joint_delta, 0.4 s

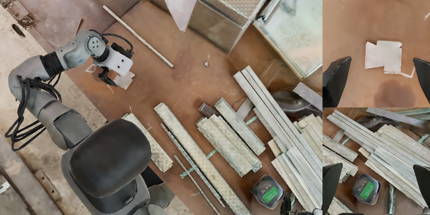R joints -38 -81 -19 24 21 48 85, 310 -337 221, 67 43 -60, 51 -86 -4, 82. L joints 12 76 21 -23 -20 28 -72, 191 230 43, 15 -48 -87, -95 -31 1, 74. Camera 103 -61 1090, 11 13 -99, 77 -64 0

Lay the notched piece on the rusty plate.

L503491491499509495511499
